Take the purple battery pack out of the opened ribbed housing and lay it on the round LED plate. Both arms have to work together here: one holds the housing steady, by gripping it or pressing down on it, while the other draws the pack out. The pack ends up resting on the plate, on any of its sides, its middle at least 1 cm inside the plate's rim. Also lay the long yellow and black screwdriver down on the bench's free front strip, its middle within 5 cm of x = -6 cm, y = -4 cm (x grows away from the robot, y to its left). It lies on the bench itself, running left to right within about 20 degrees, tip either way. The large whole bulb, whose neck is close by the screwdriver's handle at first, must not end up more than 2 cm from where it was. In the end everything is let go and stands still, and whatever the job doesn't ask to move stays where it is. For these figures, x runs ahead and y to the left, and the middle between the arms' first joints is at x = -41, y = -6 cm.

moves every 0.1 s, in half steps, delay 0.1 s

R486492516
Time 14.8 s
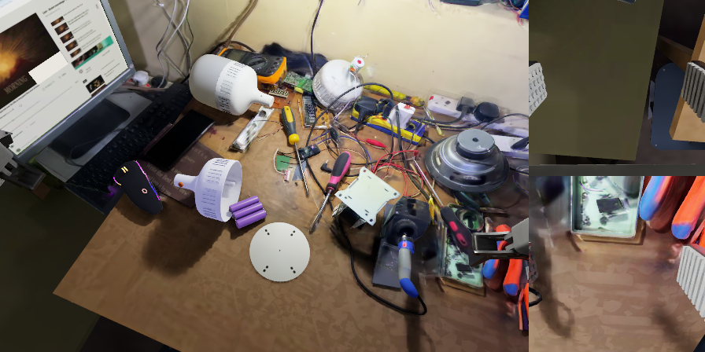C559 R597633282499600499596500474082e594601235 L387630319498600501596502472082e373609285

R468482534504498501500 L499502496
R443468559506496500500 L499502496
R428460578506496500500
R415456592511492501500
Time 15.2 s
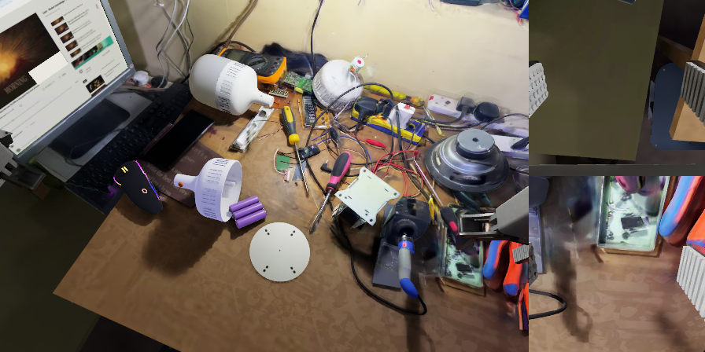C559 R585626296500600503597501476082e587596243 L387630319498600501596502472082e373609285

R410460595513492501500
R406470596516490500500
R404478597520488499500
R404488597522486498500
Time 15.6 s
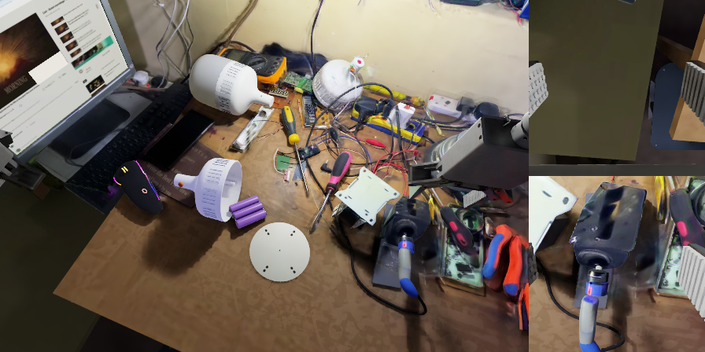C559 R567621317500599517599503484082e575590251 L387630319498600501596502472082e373609285

R402496597525484499500
R402504595527484499500
R404506597527484499500
R405514592525482499494
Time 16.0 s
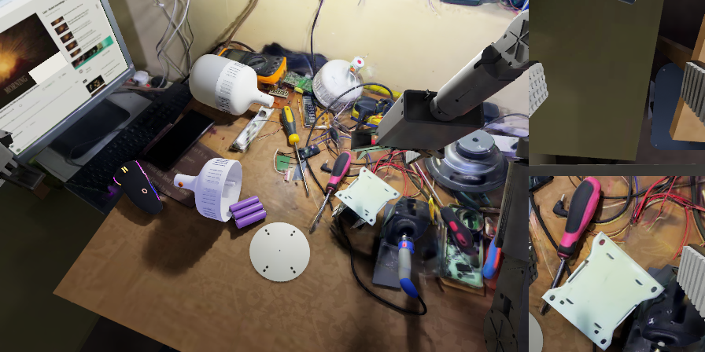C559 R547622339498593537600503496081e564589253 L387630319498600501596502472082e373609285

R406518590527482499494e473500499
R410526589527484499488e479500498
R415532585524486498492
R419538576520486499486
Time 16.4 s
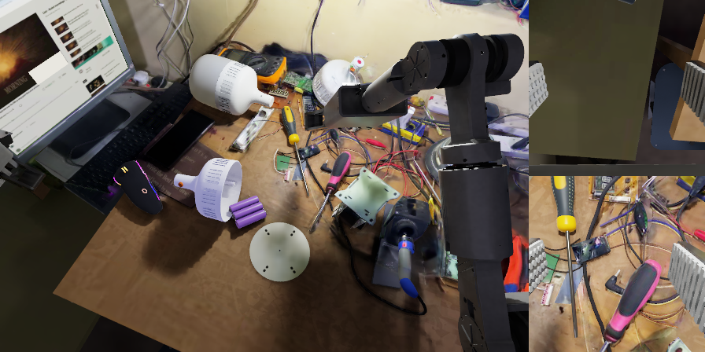C559 R529628359494584554600501508067e558589253 L387630319498600501596502472082e373609285

R424540570518486499491
R445530550515490500491e495490505
R459520532511494501500e508490508
R481512515
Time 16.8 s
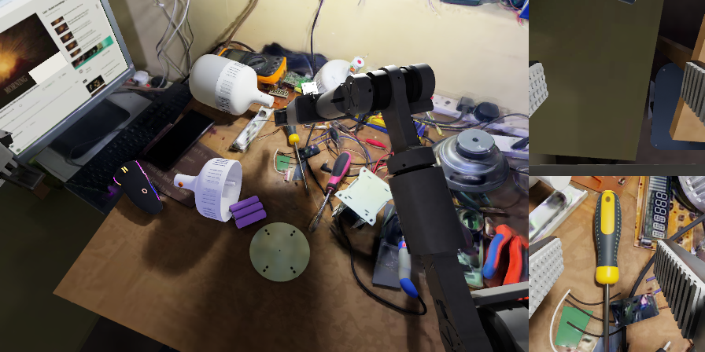C559 R518633369491578562599500515057e554588253 L387630319498600501596502472082e373609285

R494502502
R496498499
R494498500
R496500499
R496500501
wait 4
R498518509499500498494
R497536519499498498494
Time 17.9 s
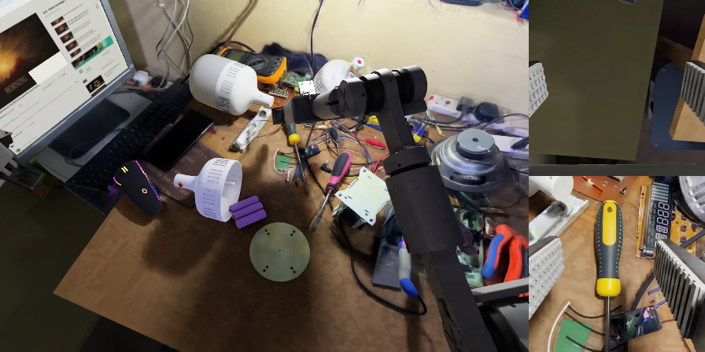C559 R518636371491578562599499515053e554587254 L387630319498600501596502472082e373609285

R496548522498498501493
R493558521
R494548514e501482510
R495540505e506486509
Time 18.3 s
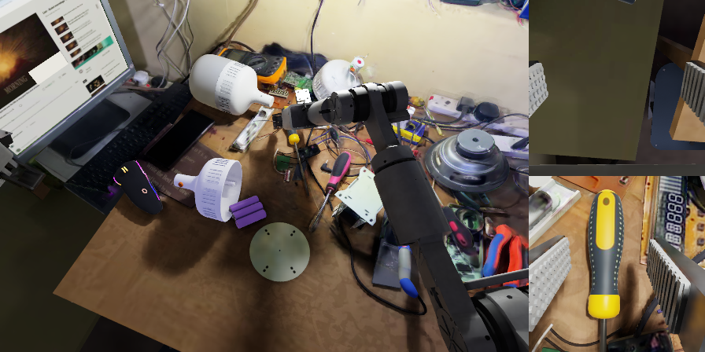C559 R516647375490578561599500516049e552584255 L387630319498600501596502472082e373609285

R497534503
R499528504
R498516501500500500470
R500504500500500500470
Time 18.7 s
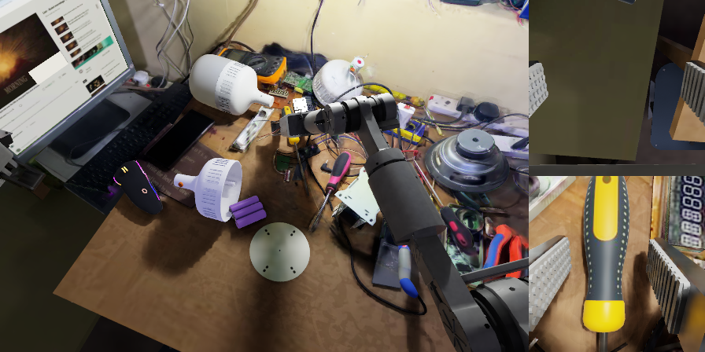C559 R517652375491578561599500516034e552582256 L387630319498600501596502472082e373609285

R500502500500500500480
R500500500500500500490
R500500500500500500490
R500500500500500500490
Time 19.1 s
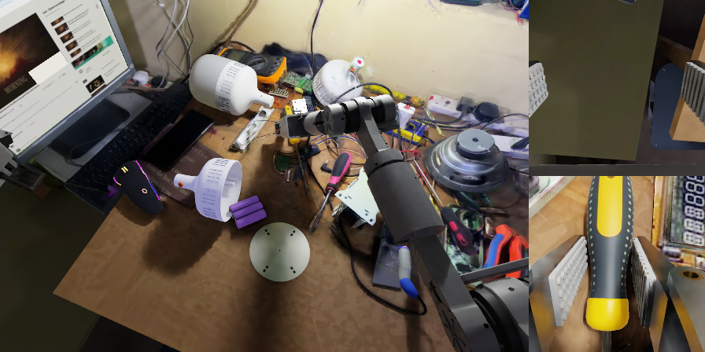C559 R517652375491578561599500516029e552583256 L387630319498600501596502472082e373609285

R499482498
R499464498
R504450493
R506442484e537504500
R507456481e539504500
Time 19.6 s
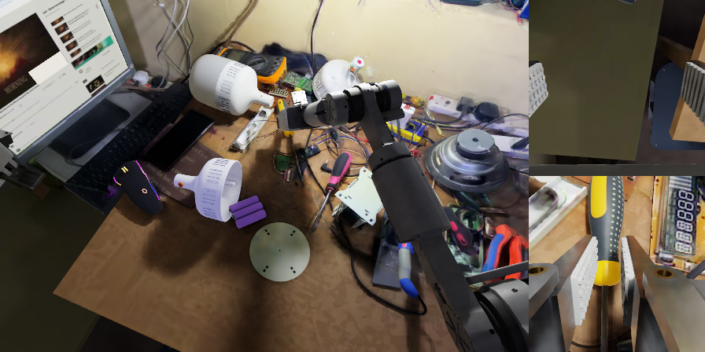C559 R516639373490578562599500516015e556583256 L387630319498600501596502472082e373609285

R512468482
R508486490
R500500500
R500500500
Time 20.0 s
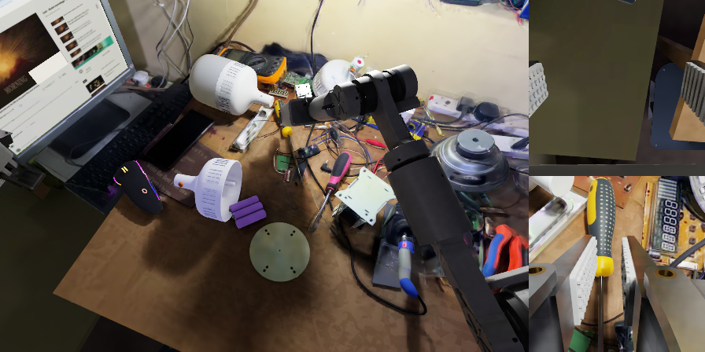C559 R517637371490578562599500516016e559584256 L387630319498600501596502472082e373609285

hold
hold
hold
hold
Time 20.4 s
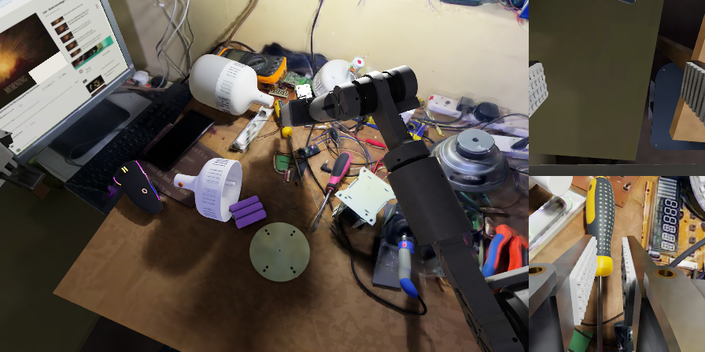C559 R517637371490578562599500516016e559584256 L387630319498600501596502472082e373609285

R494512510500498500519
R487524522500498500519
R485530521500498500524
R486534516500498500514
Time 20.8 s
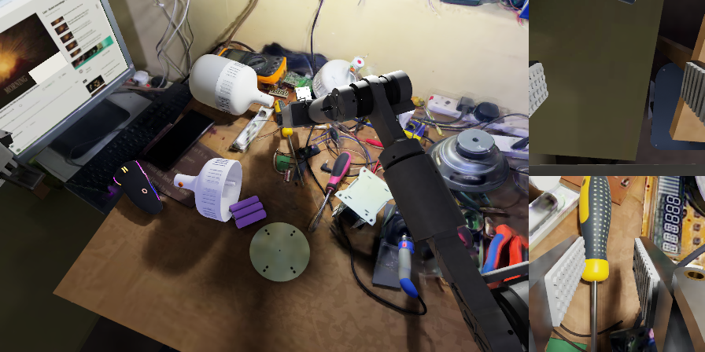C559 R516643375490578562599499517039e556582257 L387630319498600501596502472082e373609285

R491536511500498500511
R493534506500498500505
R495534505e494484508
R495530504e492482508
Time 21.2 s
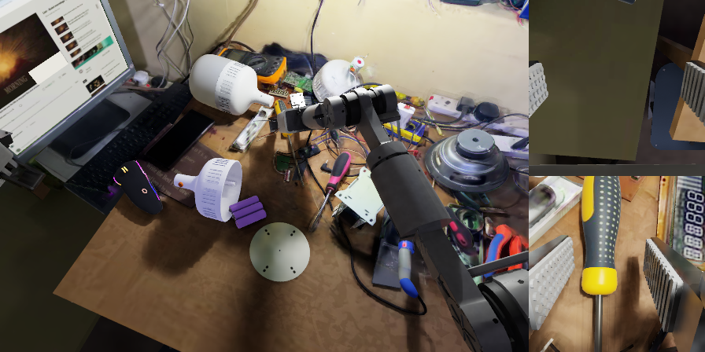C559 R514650376489578562598500518045e554580258 L387630319498600501596502472082e373609285

R501516502500500500469
R498504501500500500469
R500500500500500500478
R500498500500500500489
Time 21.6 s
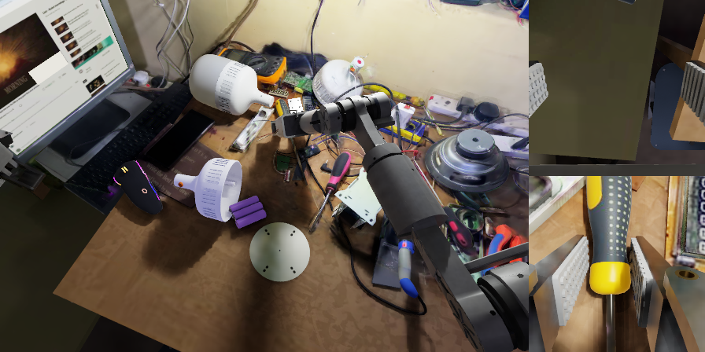C559 R514652376489578561598500518027e553579258 L387630319498600501596502472082e373609285

R500500500500500500489
R500500500500500500489
R506482490
R512466482
R518454474
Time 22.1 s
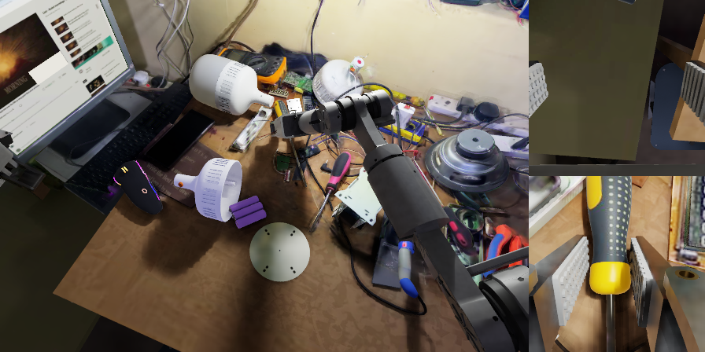C559 R514648374489578561598500518027e556581257 L387630319498600501596502472082e373609285

R522448465
R515454471
R515468477
R508484490
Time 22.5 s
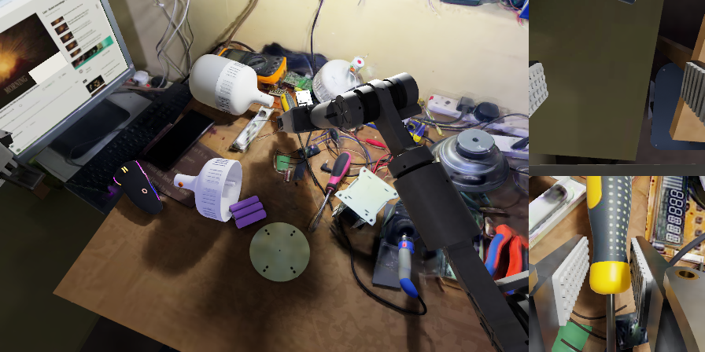C559 R518638368489578561598500519027e564585255 L387630319498600501596502472082e373609285

R504496499
hold
hold
hold
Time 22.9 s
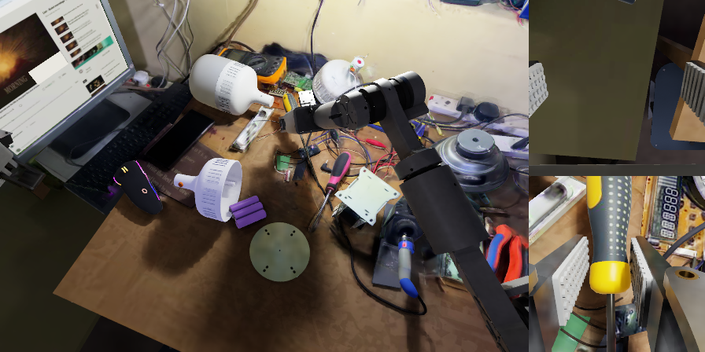C559 R518637367488578561598500519027e566587253 L387630319498600501596502472082e373609285

hold
R496498478498498501490
R492496455498496499490
R485492423498492499490
R480488398496488499490
R481488385495484497490
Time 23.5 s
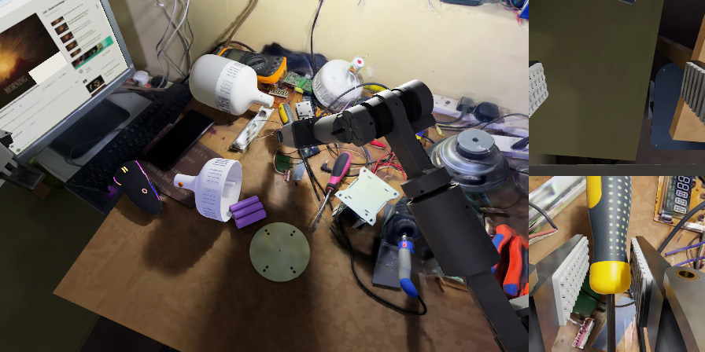C559 R515636352486580558597500524027e571591250 L387630319498600501596502472082e373609285

R479484377495482497490
R479478377495476497490
R480472379495470497490
R481470379495466497490e532510481
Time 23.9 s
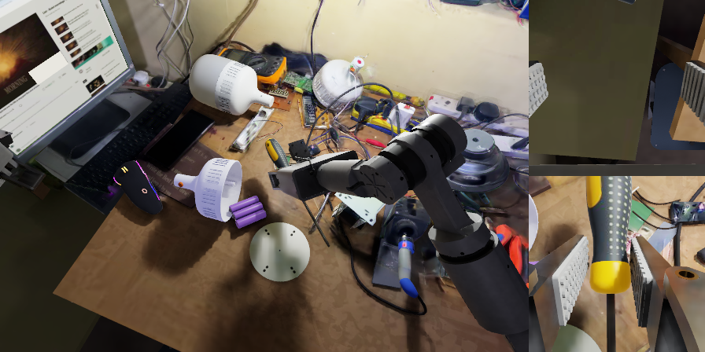C559 R509630321476583550589499545027e580597243 L387630319498600501596502472082e373609285

R481466379495464495490e528504488
R476468380495462495490
R472470381495458497490
R449500404499452502490
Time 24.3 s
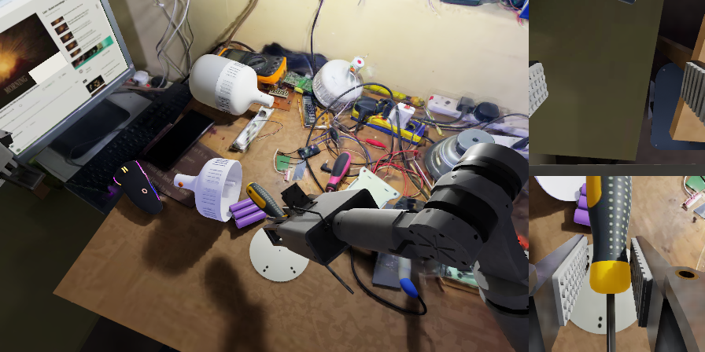C559 R504624297466586538575500567027e585598241 L387630319498600501596502472082e373609285

R426530427504448505490
R415556455505454509490
R407572480506458513490
R422576488505466511490
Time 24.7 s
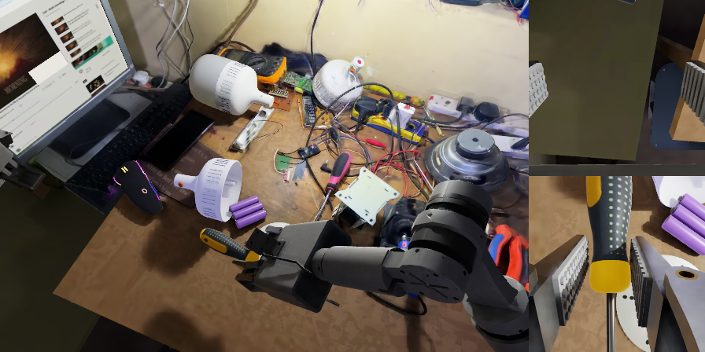C559 R484636287446581525542499591027e585603236 L387630319498600501596502472082e373609285

R437572490502474508490
R463558493501484504490
R485546498501494502490
R494538500
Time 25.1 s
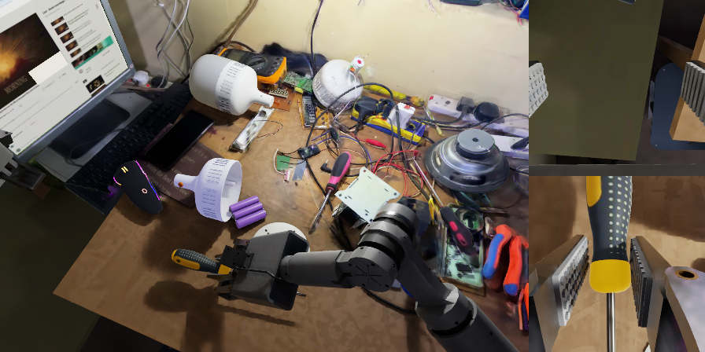C559 R477647287441578520532499595027e583607231 L387630319498600501596502472082e373609285

R496534499
R498520499498500501540
R499506498498500501540
R500500500500500500540
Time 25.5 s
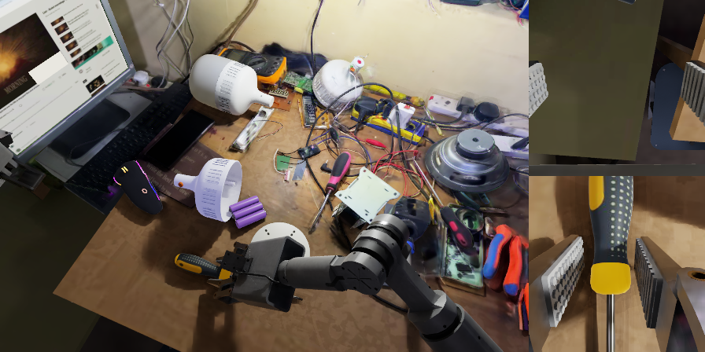C559 R476652286441578520532500595059e582608229 L387630319498600501596502472082e373609285

R500500500500500500520
R500500500500500500508
hold
hold
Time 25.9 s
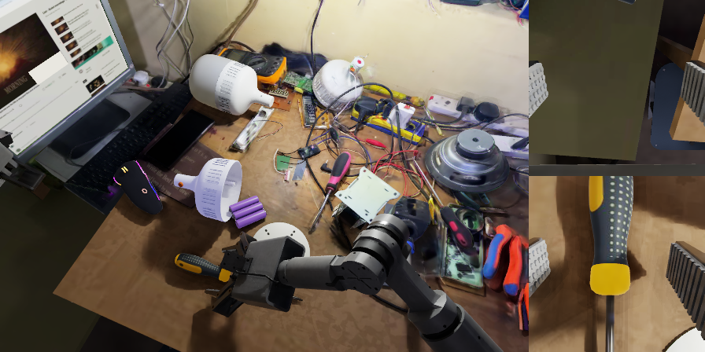C559 R476651286441578520532500595071e582608230 L387630319498600500596502471082e374609285

hold
R502488499 L513496503501510498500
R504474499 L528494503501520498500
R508458500 L548488508501532496500
R512448499502498499500 L563484512502542493500
R526452518505486495500 L574482513504548493500
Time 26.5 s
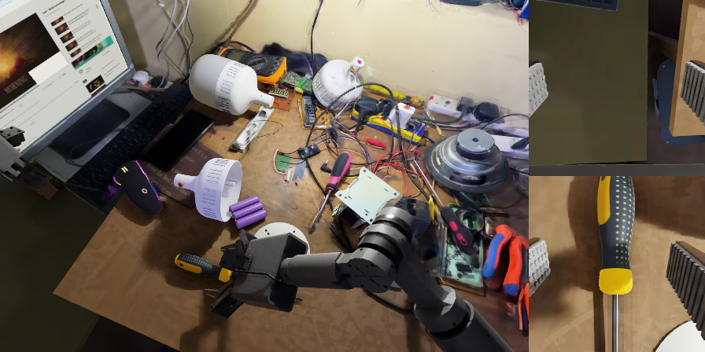C559 R477643285441578519531500595071e583605233 L395628321501600502587500451082e376607287

R537458538506476492500 L578480512504552493500e507476527
R542474555508470490500 L582482513504554493500e503474528
R541492559509466487500 L581484515504554493500
R539498560507468488500 L582488513504554493494
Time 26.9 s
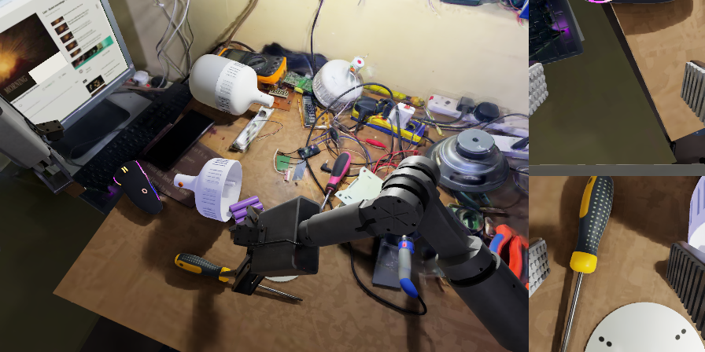C559 R486638296444582508504493600071e585593244 L417624323510599502554497416082e380602293

R536500556507470488500 L585492514504552493494
R535504559508470490500 L587498514504552493489
R530502558506470490500 L587500514504552493494
R526504557506474490500 L589504513503550495490
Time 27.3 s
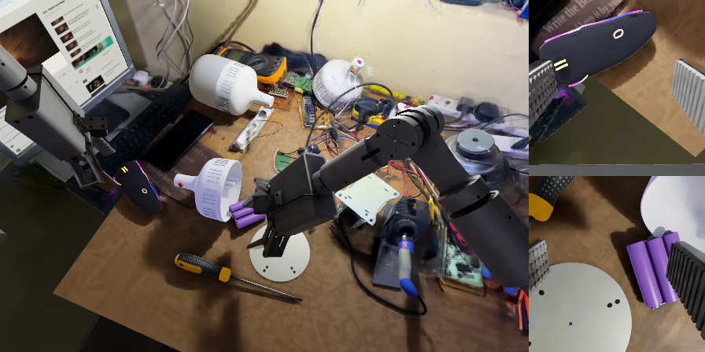C559 R494639307449586501483489598071e582584253 L433624326516599501521497402070e384597297

R520506557506476490500 L591508515503550495493
R516506552504476491500 L582508513504546493489
R516508550504478493500 L576508512504540493495
R510504537505484495500e460468519 L556506508501530496494
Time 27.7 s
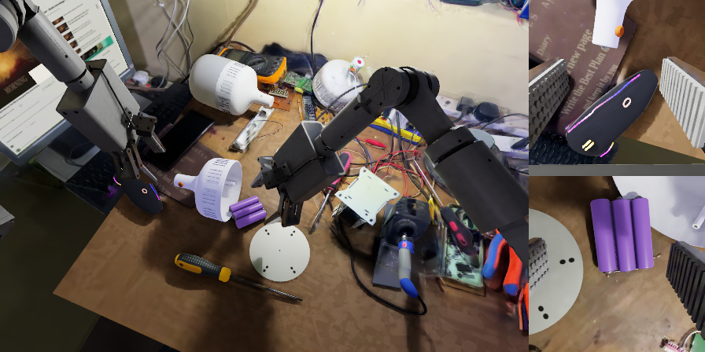C559 R498641318455589495463487592071e574574260 L451626330520598497486500401057e390592300

R506502523501490498500 L536502505501520498500
R501500512 L518500504502508499500
hold
hold
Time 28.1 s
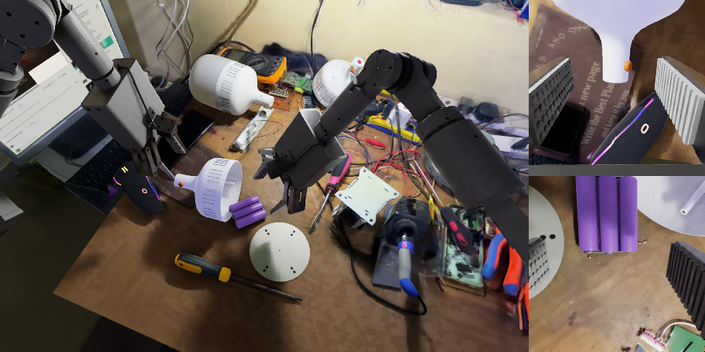C559 R499641322457590494459487590071e568569262 L456626330521598496477501403055e392590300

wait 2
R496514499500496500500 L501518498500504500500
R490526501500492500500 L503536497
R485528498499494498500 L503546495498502501495
R487528497499496498500 L503548495498502501495
